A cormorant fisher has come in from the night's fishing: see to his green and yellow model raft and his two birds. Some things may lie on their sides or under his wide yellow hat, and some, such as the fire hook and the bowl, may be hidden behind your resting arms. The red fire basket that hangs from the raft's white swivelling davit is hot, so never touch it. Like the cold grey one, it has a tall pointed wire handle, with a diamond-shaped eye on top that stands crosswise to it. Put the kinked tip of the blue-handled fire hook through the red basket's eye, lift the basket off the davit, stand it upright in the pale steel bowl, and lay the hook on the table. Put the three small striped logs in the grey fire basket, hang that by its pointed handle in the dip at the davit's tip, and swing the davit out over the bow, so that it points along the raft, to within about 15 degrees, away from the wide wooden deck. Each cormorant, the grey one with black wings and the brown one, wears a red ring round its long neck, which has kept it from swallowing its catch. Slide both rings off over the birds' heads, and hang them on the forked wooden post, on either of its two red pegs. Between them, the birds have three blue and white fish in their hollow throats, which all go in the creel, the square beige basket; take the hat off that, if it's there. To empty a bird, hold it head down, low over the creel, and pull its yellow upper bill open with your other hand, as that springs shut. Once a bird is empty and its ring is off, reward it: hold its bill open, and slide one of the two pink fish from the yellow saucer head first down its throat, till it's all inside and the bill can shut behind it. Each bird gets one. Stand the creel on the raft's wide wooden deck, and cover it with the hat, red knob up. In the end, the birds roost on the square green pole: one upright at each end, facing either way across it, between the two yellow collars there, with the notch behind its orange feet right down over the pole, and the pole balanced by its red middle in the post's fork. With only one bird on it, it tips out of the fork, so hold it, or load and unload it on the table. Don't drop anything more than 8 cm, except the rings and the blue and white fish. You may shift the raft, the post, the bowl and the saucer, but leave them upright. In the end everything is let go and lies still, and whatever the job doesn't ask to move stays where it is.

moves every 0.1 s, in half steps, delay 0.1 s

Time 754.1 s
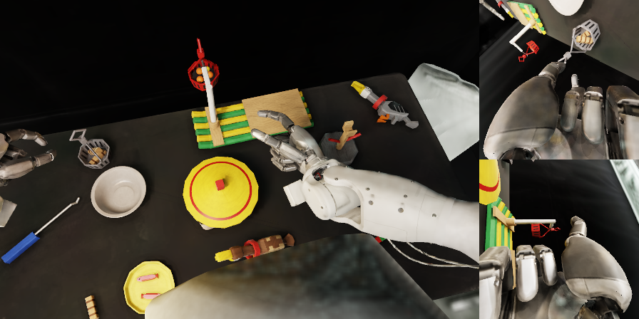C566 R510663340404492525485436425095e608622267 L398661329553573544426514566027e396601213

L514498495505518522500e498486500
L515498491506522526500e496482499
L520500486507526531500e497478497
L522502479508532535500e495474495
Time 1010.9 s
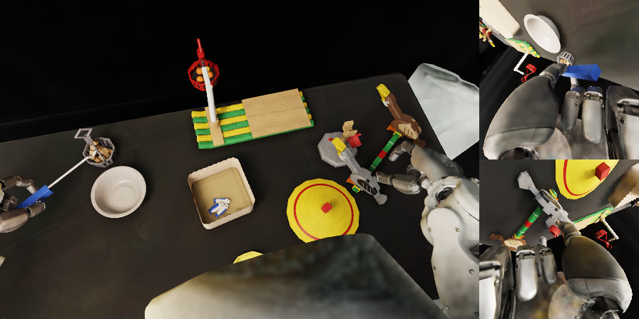C566 R584673322471591530432502427042e598653206 L396668306539583539429500570016e393593197

hold
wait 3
L505498512e500502508
L520488542501506502490e503510530
L544476581501510504490e506520557
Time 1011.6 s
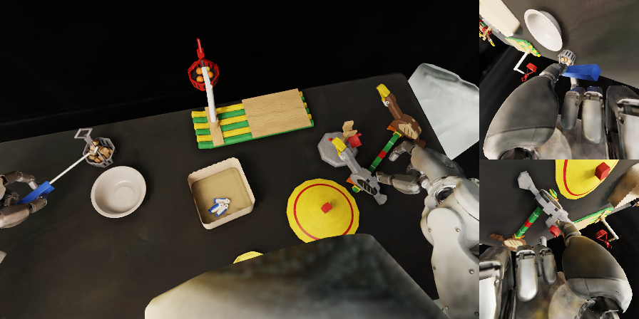C566 R584673322471591530432502427042e598653206 L397667309539584539429499571016e393594199

L566464609501512504490e513528580
L586454626501514502490e524532596
L601448632501514502490e536534604
L611442624502512500490e546532604
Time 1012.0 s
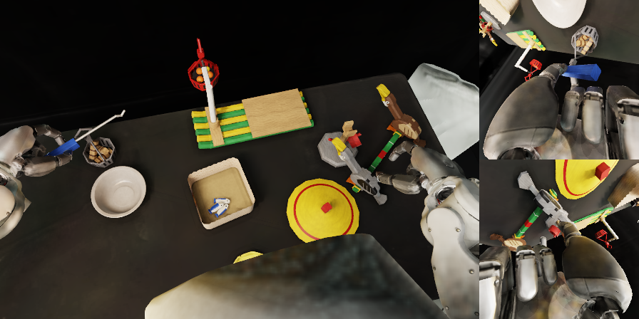C566 R584673322471591530432502427042e598653206 L411659333539585536436497577016e397599216

L615442611500510498490e554528598
L609448591499508496490e559524587
L598458570497506495490e555520571
L579472548497504497490e547514553
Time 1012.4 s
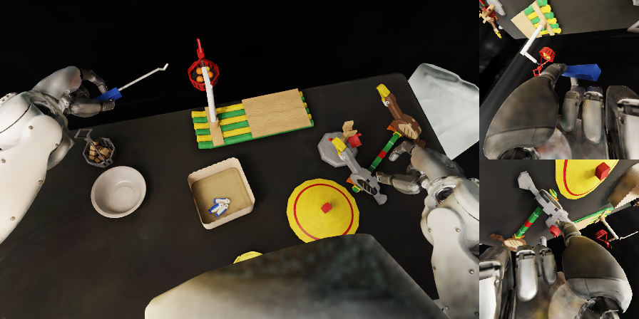C566 R584673322471591530432502427042e598653206 L434647355543584533441498581016e408605235

L549484527e530508530
L518494509e510502511
hold
hold
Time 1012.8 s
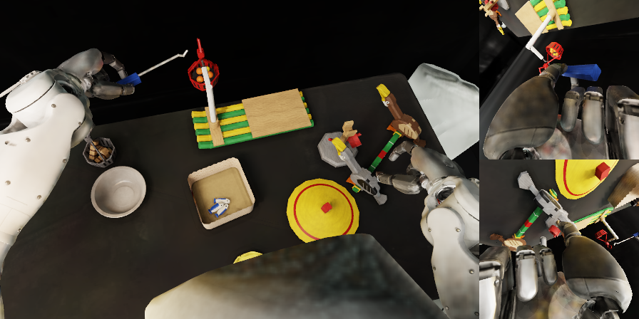C566 R584673322471591530432502427042e598653206 L442644360544584532442499582016e413606242

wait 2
L511498507499500498490
L519498513
L518498511
L518500511
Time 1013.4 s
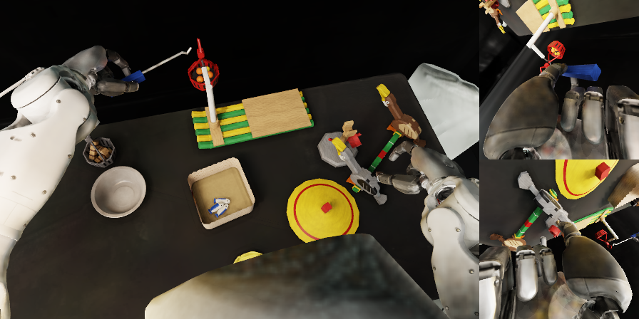C566 R584673322471591530432502427042e598653206 L445644362545584531442500582016e415606243

L521500514
L518500511
L516500512
L519500515
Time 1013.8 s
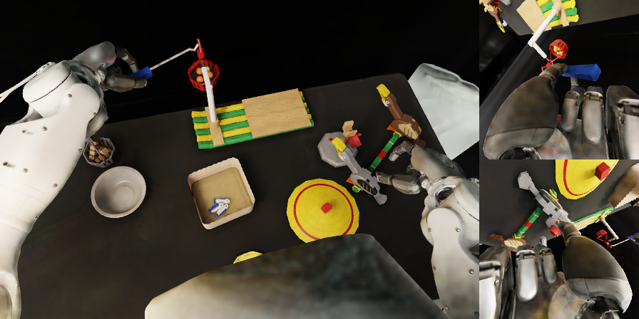C566 R584673322471591530432502427042e598653206 L449644364545584531442501582016e418606246

L518500511
L507492504
L501484502
L500480500
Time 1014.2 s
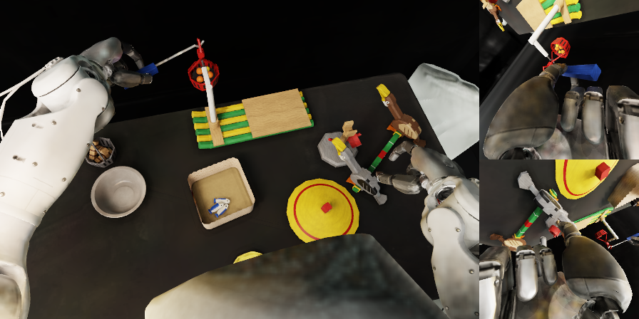C566 R584673322471591530432502427042e598653206 L451642366545584531442500582016e420606248

L500482500
L498480500
L500476500
L500476502
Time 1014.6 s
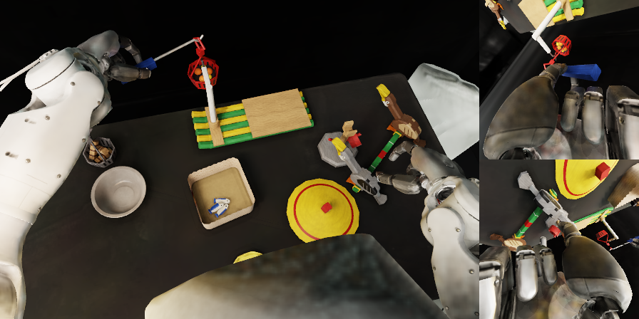C566 R584673322471591530432502427042e598653206 L451638366545584531442500582016e419604248

L499476504
L496486516
L494496525
L498500518
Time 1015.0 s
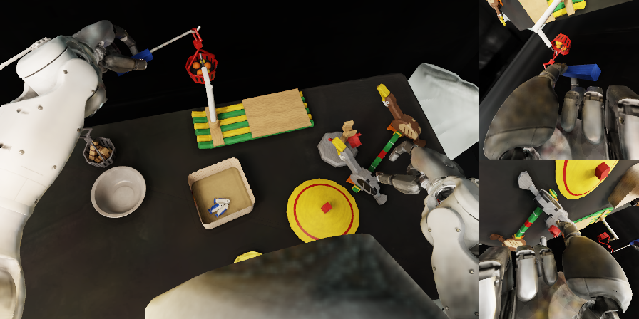C566 R584673322471591530432502427042e598653206 L450635368545584531442501581016e421602250

L500498518
L496498524
L500498518
L491500504
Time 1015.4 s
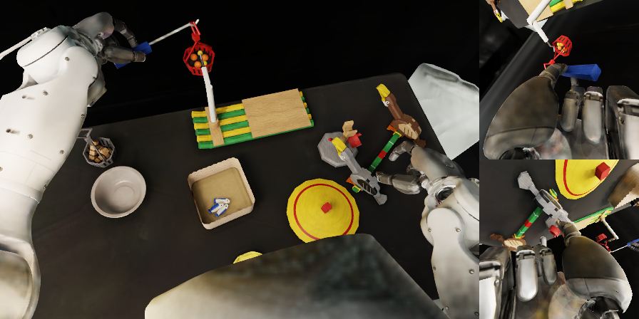C566 R584673322471591530432502427042e598653206 L449634373545584531442500581016e425601253

L478500497
L476500496
L479498495
L475498494
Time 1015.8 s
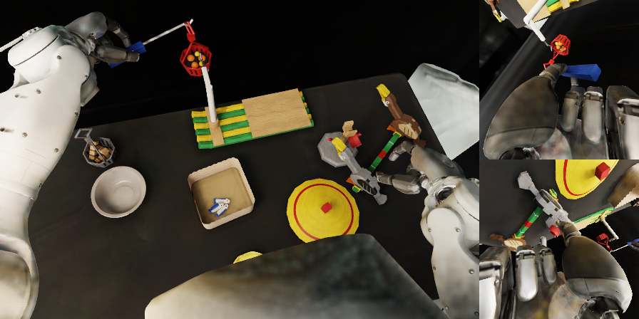C566 R584673322471591530432502427042e598653206 L445634372545584531442501582016e424601253

L477498494
L477498494
L475498494
L475498494
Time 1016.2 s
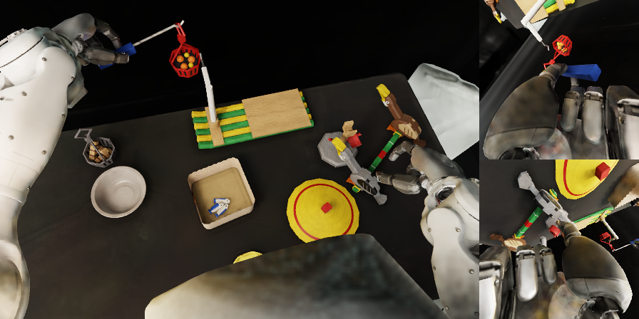C566 R584673322471591530432502427042e598653206 L440634371545584531442501582016e422600251

L486498497
L491494494
L488492491
L483494492
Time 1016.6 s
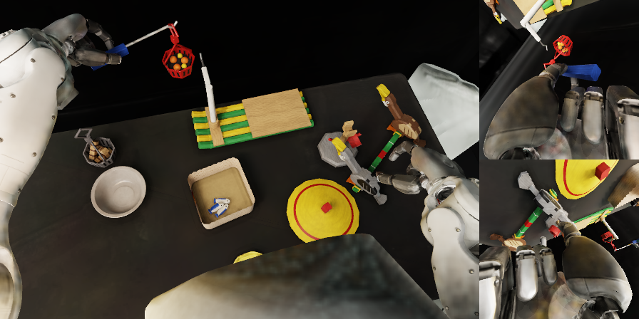C566 R584673322471591530432502427042e598653206 L437633370545584531442500582016e420600250

L487494493
L490492491
L489494493
L491496496
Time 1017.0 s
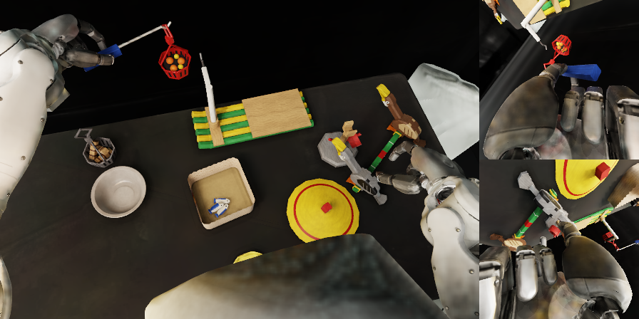C566 R584673322471591530432502427042e598653206 L434632368545584531442500582016e418599248

L495496495
L495496495
L493496496
L493496496
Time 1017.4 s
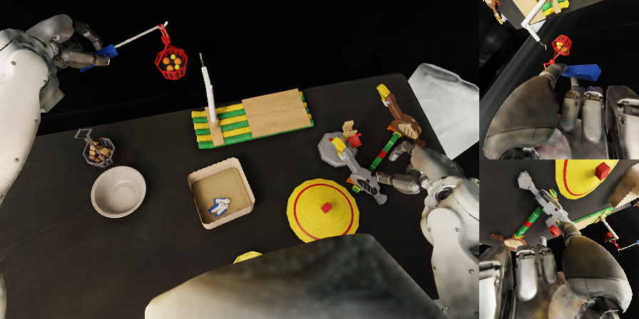C566 R584673322471591530432502427042e598653206 L433631367545584531442500582016e417599247

L495496497
L495496495
L495496495
L493498496
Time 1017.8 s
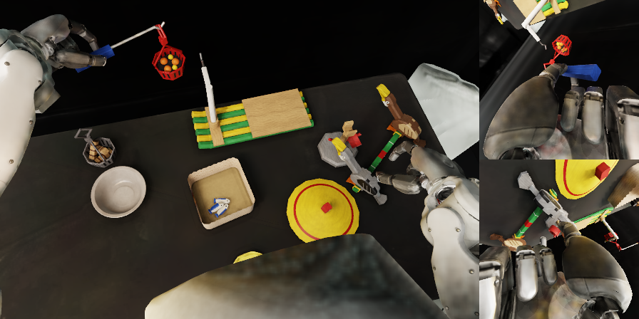C566 R584673322471591530432502427042e598653206 L432630366545584531442500582016e416599247

L495498497
L495496497
L495496497
L495496495
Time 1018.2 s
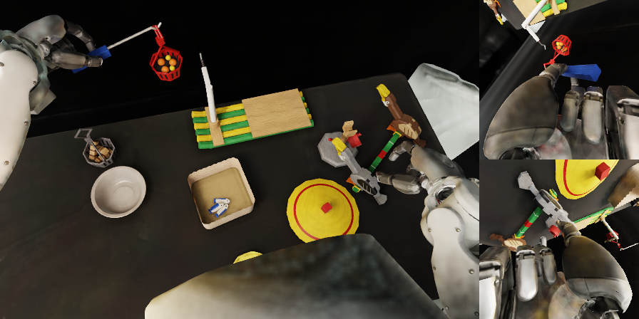C566 R584673322471591530432502427042e598653206 L430630366545584531442500582016e415599246

L497496495
L497498497
hold
hold
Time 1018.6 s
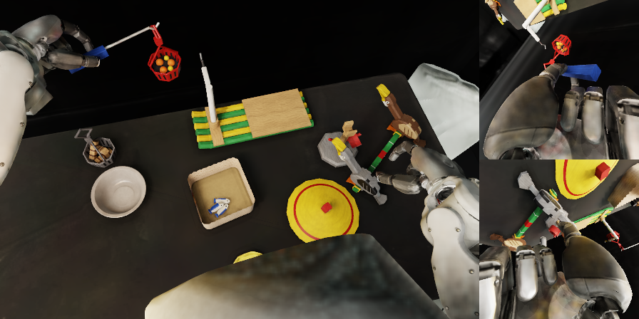C566 R584673322471591530432502427042e598653206 L429629365545584531442500582016e414599245

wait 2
L494508492501500496490e494506492
L472530470501502494490e478520472
L445556441500504492490e461534443
L423570413500506490490e448540417
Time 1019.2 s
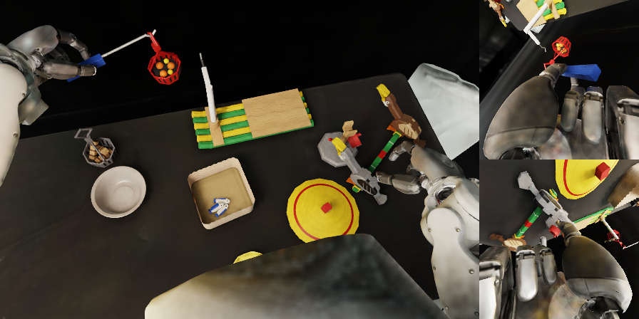C566 R584673322471591530432502427042e598653206 L426634360548582531444502583016e411601240

L407570384502508490490e444534393
L404558365505508497490e444520377
L410542354503512503490e452498371
L425524352501516506490e460476377
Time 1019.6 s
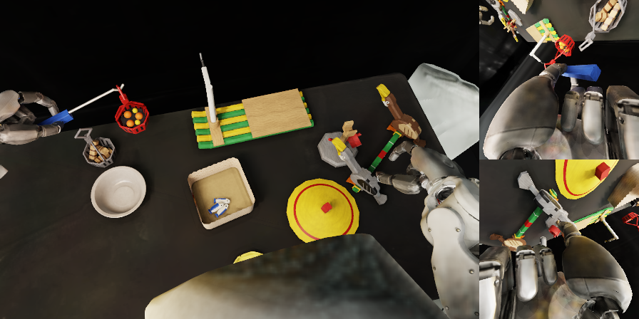C566 R584673322471591530432502427042e598653206 L407647334555579529450503587016e400607218

L447506363500518510490e471462392
L467498385499518512490e480454413
L482492415498516510490e490458440
L492494451497510505490e496472468
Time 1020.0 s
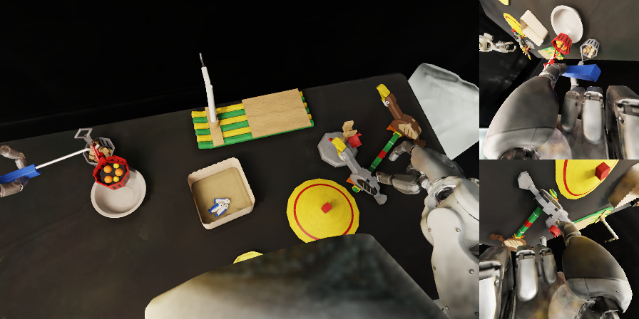C566 R584673322471591530432502427042e598653206 L398648308553582522462500593016e394600197

L498500483e499490489
hold
hold
hold
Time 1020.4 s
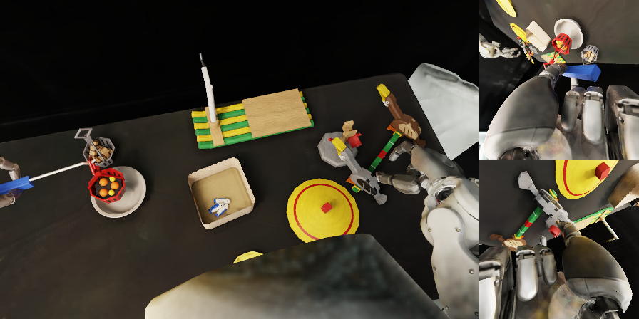C566 R584673322471591530432502427042e598653206 L397647304552583519465500594016e393597194

hold
hold
hold
hold
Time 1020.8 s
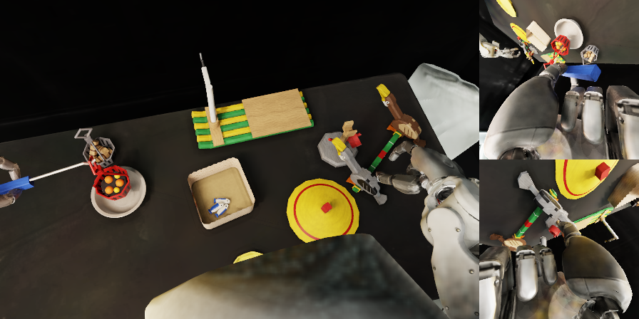C566 R584673322471591530432502427042e598653206 L397647304552583519465500594016e393597194

hold
hold
hold
hold
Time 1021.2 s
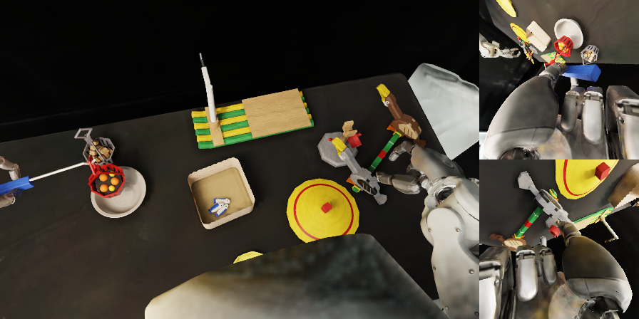C566 R584673322471591530432502427042e598653206 L397647304552583519465500594016e393598194

L500528502e503514505
L500586502502502500490e508542516
L504598499e510546517
L504550499e506524508
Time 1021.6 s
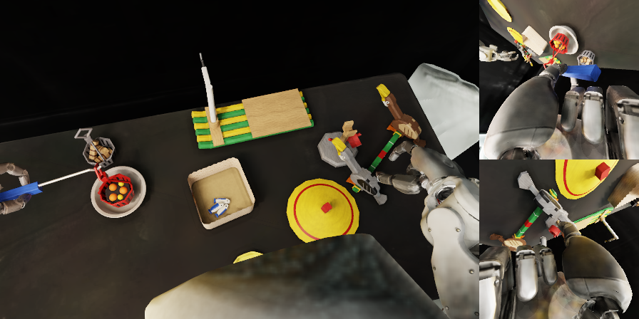C566 R584673322471591530432502427042e598653206 L397658304552583520466499594016e394602196

L500508500
L500500500
hold
hold
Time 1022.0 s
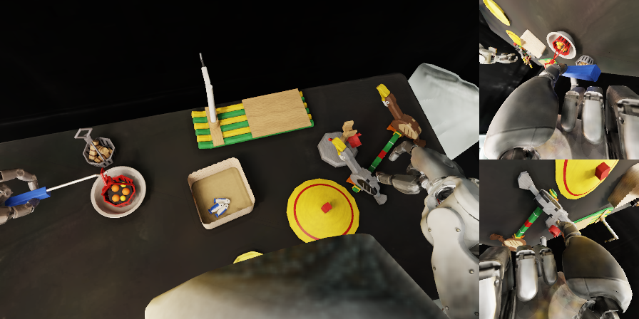C566 R584673322471591530432502427042e598653206 L398662304552583519466500594016e395604197

hold
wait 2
L500508500e502504500
L500524500e503512505
L500526500e504514507
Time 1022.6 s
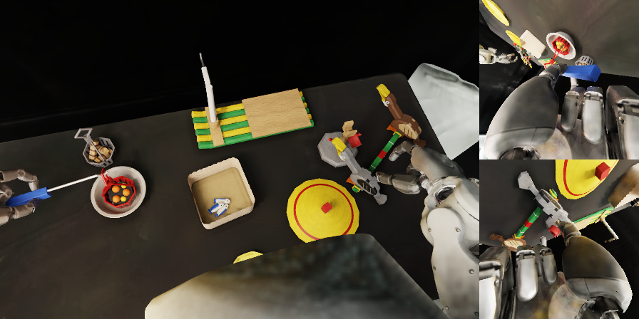C566 R584673322471591530432502427042e598653206 L397663304552583520466499594016e395605197

L502514500e501508502
hold
hold
hold
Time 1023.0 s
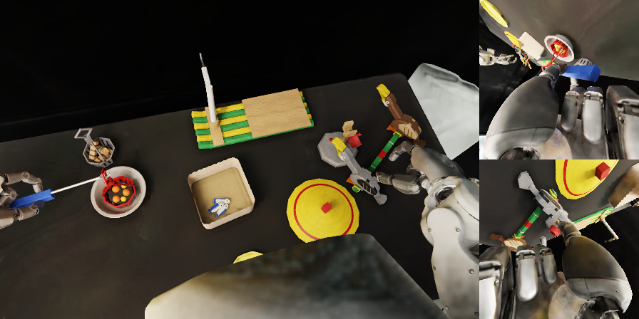C566 R584673322471591530432502427042e598653206 L398666304552583519466500594016e395607197

hold
L477500492e500500500
L437500478e501502502
L434500475e501502504
L470500488e500500502
L494498499
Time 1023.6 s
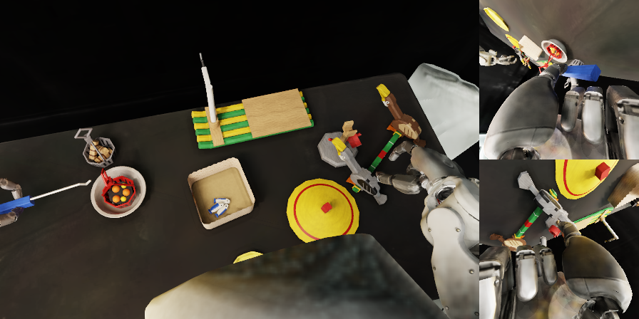C566 R584673322471591530432502427042e598653206 L387666300552583520466499594016e396607198

L500500500
hold
hold
L497514503500494500490e502506499
L485554509502478500490e509526498
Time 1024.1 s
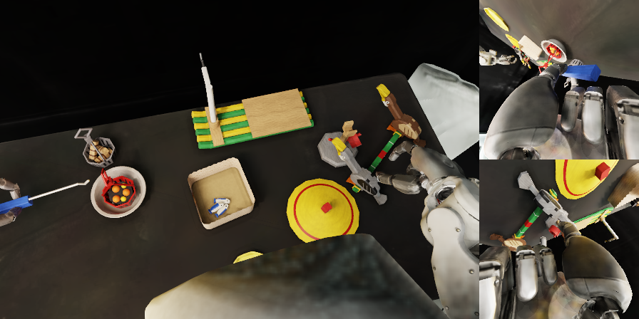C566 R584673322471591530432502427042e598653206 L387666300552583520465499594016e396608198

L471594507502460500490e516546492
L465616493500450498490e522556485
L464608479499450498490e523550481
L475574477498466500490e516532485
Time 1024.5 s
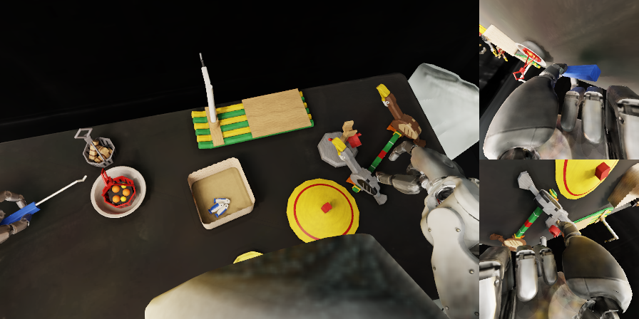C566 R584673322471591530432502427042e598653206 L380686300543583536439498579016e399616196

L491530487500486500490e506512493
L497504497
hold
hold
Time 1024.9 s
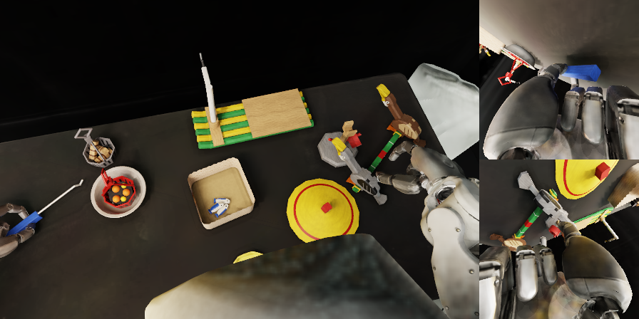C566 R584673322471591530432502427042e598653206 L378692298539583540430499572016e401619195

hold
L498504500e501502502
L498514500e505508505
L502518500e505510505
L502510500e501504502
hold
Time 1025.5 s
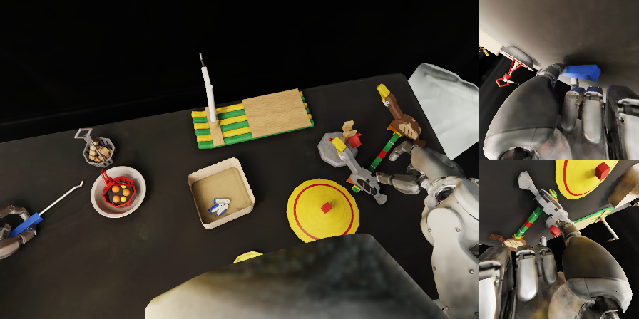C566 R584673322471591530432502427042e598653206 L378695298539583540430499572016e401621196

hold
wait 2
L500500500500500502525
L500500500500500502525
L500500500500500500518
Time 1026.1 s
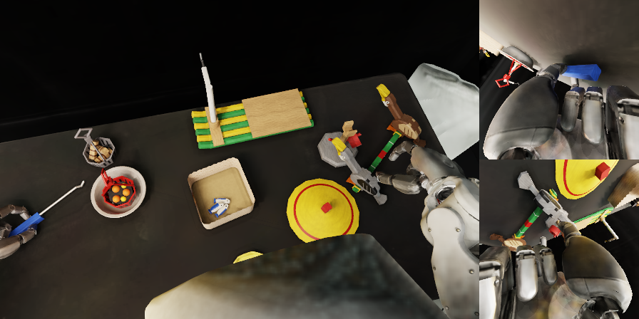C566 R584673322471591530432502427042e598653206 L378695298539583540430498572025e401621196

hold
hold
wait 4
L492474492
L482446483
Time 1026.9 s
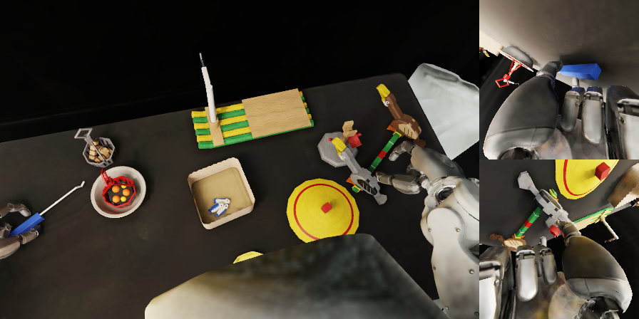C566 R584673322471591530432502427042e598653206 L378694298539583540430498572035e401619195

L453430482
L436424482
L432420485
L432422485
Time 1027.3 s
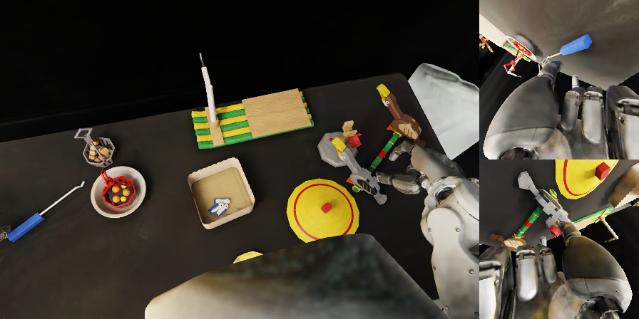C566 R584673322471591530432502427042e598653206 L368679294539583540430498572035e397610192

L432422483
L432422483
L461456492
L490488500
